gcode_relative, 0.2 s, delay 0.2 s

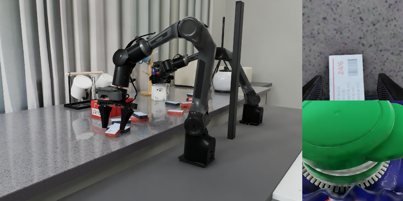R 535 -239 108, 71 -56 -43, -61 -79 2, 66. L 247 424 33, -4 27 -96, 97 25 3, 61. Camera -344 999 261, 59 -79 -17, -80 -60 1

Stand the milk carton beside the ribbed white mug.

T1 G91 G1 X0.1 Y-0.2 Z1.0 A-0.1 B-0.3 C0.4 S99.5
T2 G91 G1 X0.2 Y-0.1 Z0.5 A-0.3 B0.2 C0.2 S25.4
